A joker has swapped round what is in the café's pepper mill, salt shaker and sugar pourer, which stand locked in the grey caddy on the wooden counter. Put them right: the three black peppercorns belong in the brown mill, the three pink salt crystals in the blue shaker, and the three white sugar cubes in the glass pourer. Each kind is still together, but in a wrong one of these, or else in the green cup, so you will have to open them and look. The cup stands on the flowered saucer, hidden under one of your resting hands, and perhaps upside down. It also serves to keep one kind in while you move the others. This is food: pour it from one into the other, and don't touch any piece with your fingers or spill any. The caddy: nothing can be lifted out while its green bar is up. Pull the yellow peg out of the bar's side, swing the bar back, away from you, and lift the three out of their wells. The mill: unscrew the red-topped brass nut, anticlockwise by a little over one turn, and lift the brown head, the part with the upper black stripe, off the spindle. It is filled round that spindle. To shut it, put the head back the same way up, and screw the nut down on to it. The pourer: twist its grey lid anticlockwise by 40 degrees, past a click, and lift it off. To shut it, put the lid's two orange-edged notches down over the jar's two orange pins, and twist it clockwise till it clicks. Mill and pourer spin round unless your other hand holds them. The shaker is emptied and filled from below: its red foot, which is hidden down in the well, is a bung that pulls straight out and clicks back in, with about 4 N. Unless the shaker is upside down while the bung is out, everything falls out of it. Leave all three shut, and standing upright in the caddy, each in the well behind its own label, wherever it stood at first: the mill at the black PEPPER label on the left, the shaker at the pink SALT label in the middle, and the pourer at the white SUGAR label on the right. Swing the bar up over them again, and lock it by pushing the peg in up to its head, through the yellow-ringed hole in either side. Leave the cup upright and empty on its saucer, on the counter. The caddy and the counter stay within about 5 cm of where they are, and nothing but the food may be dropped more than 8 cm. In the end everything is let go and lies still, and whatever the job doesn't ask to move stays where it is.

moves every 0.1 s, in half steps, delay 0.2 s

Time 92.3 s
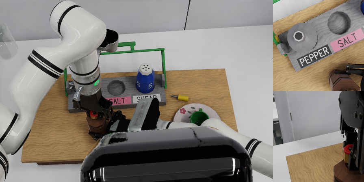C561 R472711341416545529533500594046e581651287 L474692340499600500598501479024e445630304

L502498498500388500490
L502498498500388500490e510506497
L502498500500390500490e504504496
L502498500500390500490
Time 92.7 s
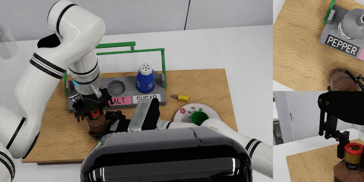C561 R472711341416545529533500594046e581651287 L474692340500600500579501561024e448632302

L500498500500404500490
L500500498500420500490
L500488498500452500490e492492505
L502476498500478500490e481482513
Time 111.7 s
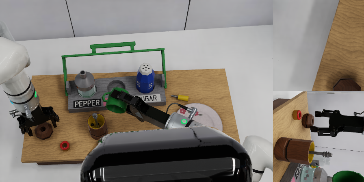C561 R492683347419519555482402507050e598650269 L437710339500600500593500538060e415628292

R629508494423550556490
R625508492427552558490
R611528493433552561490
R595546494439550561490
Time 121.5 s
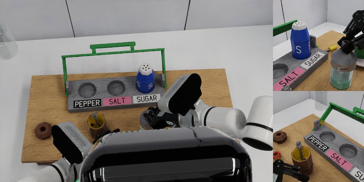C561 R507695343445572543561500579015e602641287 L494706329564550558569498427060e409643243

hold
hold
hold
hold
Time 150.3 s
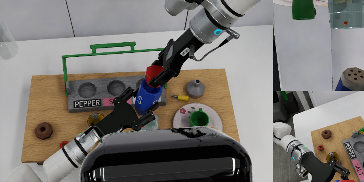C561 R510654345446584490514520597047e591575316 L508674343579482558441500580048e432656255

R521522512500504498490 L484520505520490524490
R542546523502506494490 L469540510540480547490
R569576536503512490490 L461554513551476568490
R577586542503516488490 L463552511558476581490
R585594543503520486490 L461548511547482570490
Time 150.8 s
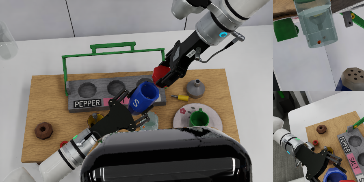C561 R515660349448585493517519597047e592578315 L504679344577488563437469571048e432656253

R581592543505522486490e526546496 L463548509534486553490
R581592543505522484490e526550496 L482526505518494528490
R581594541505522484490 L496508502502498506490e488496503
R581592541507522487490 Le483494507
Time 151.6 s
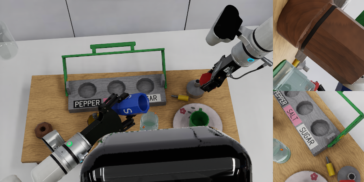C561 R549696367466593514547504588047e599594315 L496689346571502570455425548048e430656247

R543572513500508496490
R516554501
R500536500 Le487496507
R494518498 Le487496507
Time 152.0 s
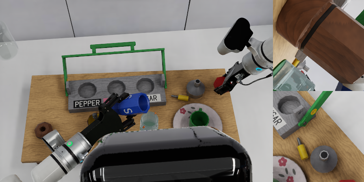C561 R561711373472594518554500584047e599606314 L497688346571502570455424548048e430655247

R498508498
hold
hold
hold
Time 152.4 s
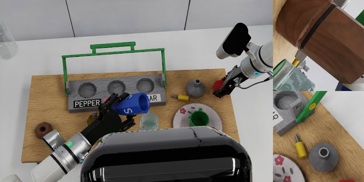C561 R560714373472594518554500584047e598609314 L497688346571502570455424548048e428655247

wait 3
R500500500500498500515 L500512500513496519490
R500500500500498500515 L498524500525492540490
R500500500500500500513 L498524500527492544490
L498516500527492544490
R498478494 L500508500527494542490
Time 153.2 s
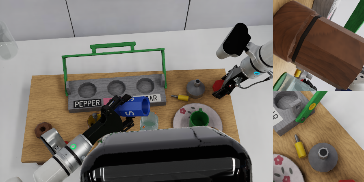C561 R560714373472594518553499585058e598608314 L497691346569506572469412536048e430655245

R497454490 L502506498525494542490
R495448465511486509500 L502504500523496538490
R489454439521472516500 L504506498520498530490e505498486
R495468407524478526500 L504504498518500528490e499498492
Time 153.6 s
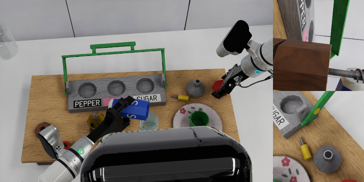C561 R558709371469593519552500586060e602605311 L497692347563512577498401516048e434656239

R494470405527488536500e607532364 L506498496516500527490
R500492406521510540500e586560348 L506494496518502530490
R501512412513528539500 L508496497518502530490
R493522417513544539500 L508494499518502530490
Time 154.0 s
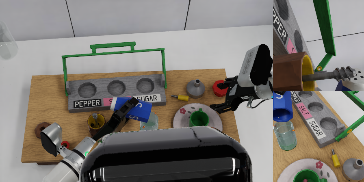C561 R554700356447579531539491591060e620607291 L498692346560514578520402502048e435655236

R488526421513554539500 L510494497518504530490
R484532418511558535500 L510494497518506530490e490496499
R484530428511560533500 L510496497518506530490e486496501
R481524440508550527500 L510496499516506529490
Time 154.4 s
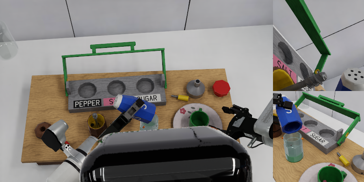C561 R553704341442559556566492575060e622624256 L500690346559516579541409488048e435655235

R484520453504540520500 L510496499516506529490
R490506477503520510500 L510496497518508532490
R494502494499508508500 L510496497516508529490
R500496504 L506498498509506517490
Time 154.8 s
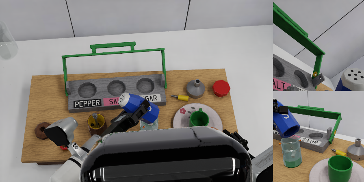C561 R550708330454548575585498553060e597639224 L503689345559519578558422475048e433655235

L502500500502502506490
R496498500
hold
hold
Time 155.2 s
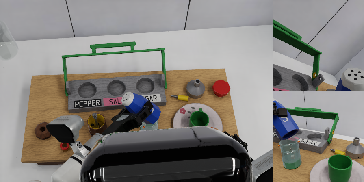C561 R551708330455547576586500551060e594640222 L504688345560521577565430470048e430654236

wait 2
R488504519511500507500 L492492501488494479490
R479510536521500512500 L484482503475488456490
R468512544519504518500 L484478503472488448490
R462506545517502517500 L490480501472490450490
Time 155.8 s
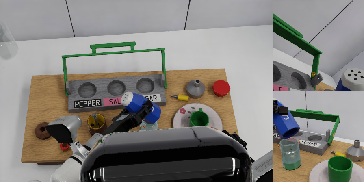C561 R550709331454544577585498552060e591642223 L504688345560521577561426473048e430654236

R464510547509500509500 L498482498465496437490
R464512549 L502482498460500425490
R473508540e507516537 L506480498454504420490
R484510529e514510529 L510476497451506416490
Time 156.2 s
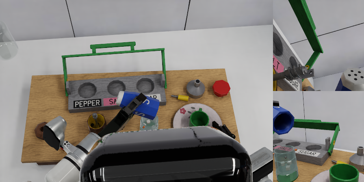C561 R544712340452532582586500550060e580651231 L502684345563513577519402501048e429654237

R493506515500500500460 L510478497448510418490
R498502506500500500460 L512480497446514417490
R498500500500500500460 L512478497446518419490
R500500500500500500460 L512476497444520421490
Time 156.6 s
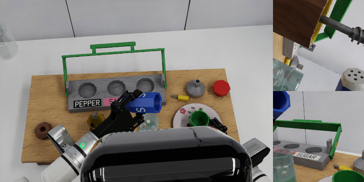C561 R541714345452531582586500551050e581653236 L504681344570501571462416539048e426654244

R500500500500500500460e518498505 L512474497446522427490
Re520496506 L512474497447524432490
R504478500 L510476497458520446490
R502452500 L512476497469516459490
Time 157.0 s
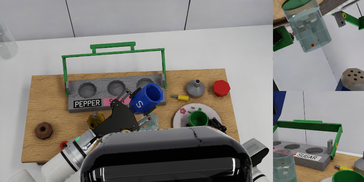C561 R541713345452531582586500550050e582653236 L506677343577488563437471572048e424653256

R502464500 L508486499484508479490
R506492498 L502494500496502494490
R502504498
hold
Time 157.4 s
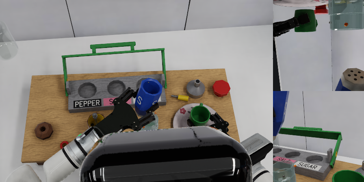C561 R541707346452531582586500550050e587651234 L508674343579481559440500580048e425653262

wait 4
R496466500503478484490
R494430500507458466490
R498402504518436447490
R500400500523422440490
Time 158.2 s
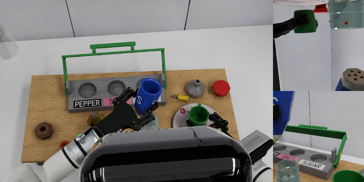C561 R539703345447534578581495558050e595646238 L507674343579481559440500580048e425653262

R504398504531414442490
R504402504534410449490
R498400502535410461490
R496394504537408469490
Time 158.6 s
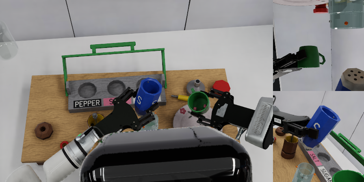C561 R537683345426546549532461586050e624623263 L507674343579481559440500580048e425653262

R486392503534412481490
R475390508533416489490e448472626
R443422515528430496490e424496626
R410454521524442502490
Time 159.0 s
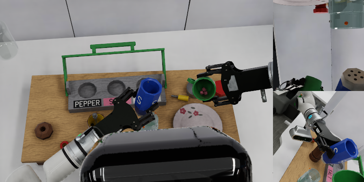C561 R537663345417555510469439573050e622609287 L507674343579481559440500580048e425653262

R380480524516454503490
R363488531512464505490
R380494524508476505490
R407496515504486502490
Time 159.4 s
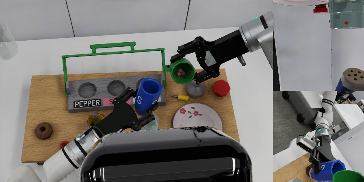C561 R519655350418555487446430546050e604609309 L507674343579481559440500580048e425653262

R453498508502494502490
R480498500
hold
hold
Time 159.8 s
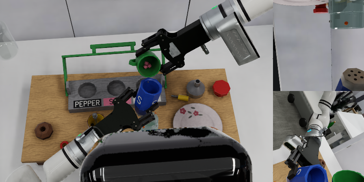C561 R505654353418554482443428539050e588608319 L507674343579481559440500580048e425653262

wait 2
R500502498520500504490
R500506498538500507490
R508508497547500510490
R510506499551502512490
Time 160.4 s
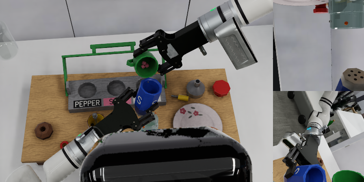C561 R503654353417554486445423532050e593610316 L507674343579481559440500580048e425653262

R508502495547502512490
R510502495545502510490
R506500494538502507490
R506502494530502506490
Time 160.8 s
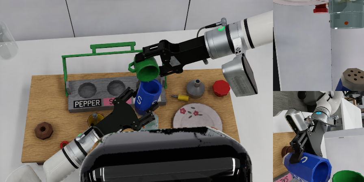C561 R504655352413548504452412502050e606617305 L507674343579481559440500580048e425653262

R504500496528502506490e513542457
R504502494528502506490e510544455
R501502490527500508490
R503502492527502508490
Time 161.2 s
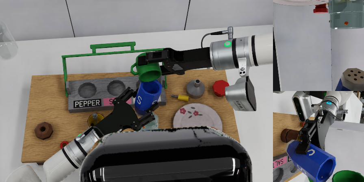C561 R505654351411542516455413481050e611624296 L507674343579481559440500580048e425653262

R503500492527502508490
R503500492525500508490
R501500492525500508490
R501498492525502508490
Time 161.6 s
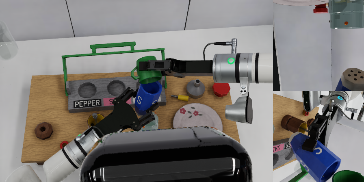C561 R505654350409533524460417462050e611632287 L507674343579481559440500580048e425653262

R501498490525502508490
R503498492527502508490
R501498490527502508490
R501496490525500508490
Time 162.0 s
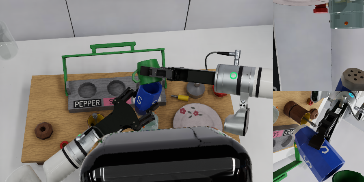C561 R506654348407525529463423448050e610639279 L507674343579481559440500580048e425653262

R501496490523500508490
R501498492523502508490
R501500492513500507490e472524476
hold
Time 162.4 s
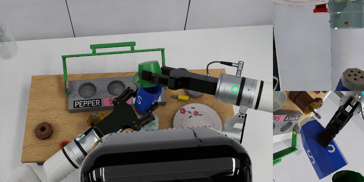C561 R506653347407513533466436431050e604646270 L507674343579481559440500580048e425653262

hold
hold
hold
hold
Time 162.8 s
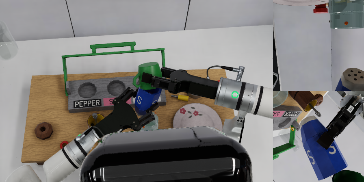C561 R506653346406509534468438428050e602647269 L507674343579481559440500580048e425653262

R497490508476500494490
R497478514453500488490
R505472514459500485490
R513482511465500487490
R548492500464508497490
R579496492463518505490
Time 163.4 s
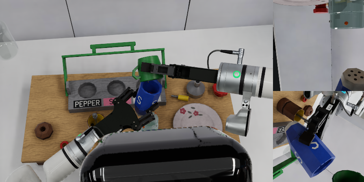C561 R506650348407524530464420452050e610639277 L507674343579481559440500580048e425653262

R612506485443532515490e539482415
R626508482428542524490e536476399
R604530484426544526490
R575548488430544528490
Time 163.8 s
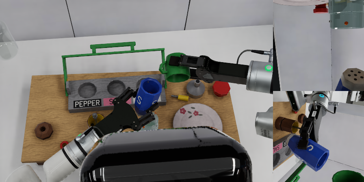C561 R523648347411527535467406489050e618632270 L507674343579481559440500580048e425653262

R543574493429546534490
R524596496425548540490
R514610497424550546490
R514614501426554548490e448552448
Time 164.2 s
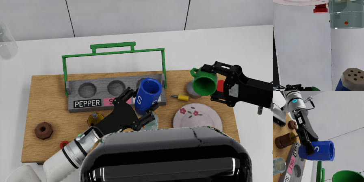C561 R536660345418530548496412547050e619631254 L507674343579481559440500580048e425653262

R510622501427554554490e432562450
R506626500431554557490
R506628500439548555490
R506624500450542550490
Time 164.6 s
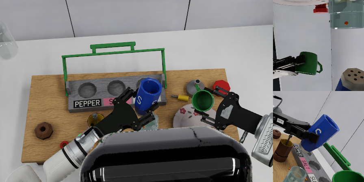C561 R539684344427531561546455577050e609640245 L507674343579481559440500580048e425653262

R502602500465530535490
R496576502480518522490
R494548504493506511490
R492536501
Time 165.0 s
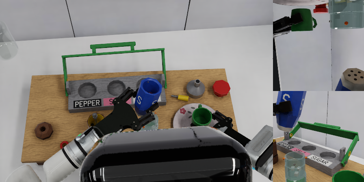C561 R542708344436532570573496569050e597649243 L507674343579481559440500580048e425653262

R494512504
R496502502
hold
hold
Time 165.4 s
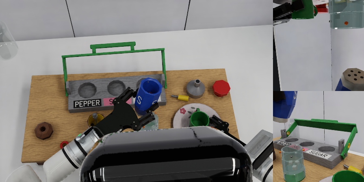C561 R541713345436531570574500568050e592652247 L507674343579481559440500580048e425653262

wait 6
R500502500500500500514
R500502500500500500511
R500502498500500500510
R498496502
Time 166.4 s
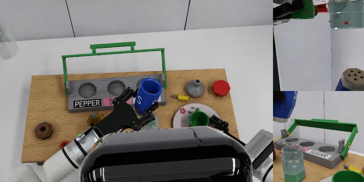C561 R541714345436531570574500568054e592652247 L507674343579481559440500580048e425653262

R515488483
R531478466
R543478463
R543478469500500498500
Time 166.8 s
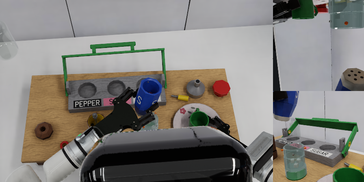C561 R543713342435531570573500568060e594652246 L507674343579481559440500580048e425653262

R543480489495484492500
R544482506491468485500
R550478526488454471500
R550482530485448463500
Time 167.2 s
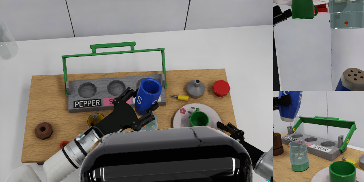C561 R550710337432536564568501573060e602646245 L507674343579481559440500580048e425653262

R548478548488450455500
R544482556486456451500
R535478567488474449500
R532480573488490449500
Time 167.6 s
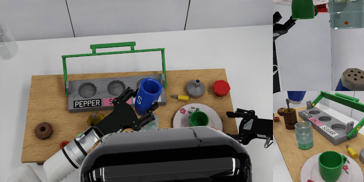C561 R559709343428561533541499591060e618631269 L507674343579481559440500580048e425653262

R528480576484508451500
R529478585480524452500
R522474582485526465500
R516476574486524475500
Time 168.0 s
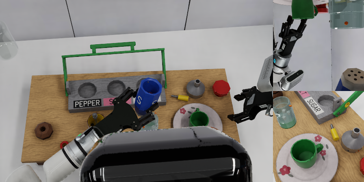C561 R567708355455587521542500591060e619614291 L507674343579481559440500580048e425653262

R507490537491514487500
R489494511e489506511
R493502493
R494502494
